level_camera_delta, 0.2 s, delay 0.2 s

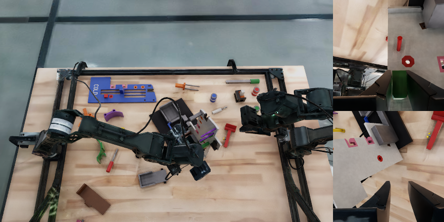R 246 822 321, -58 82 2, 82 58 -3, 19. L 107 899 285, 64 69 34, -48 2 88, 15. Camera 1041, -1 90 43, 100 1 0

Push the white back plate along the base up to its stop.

R500500500500500500501 L498500504500499500499
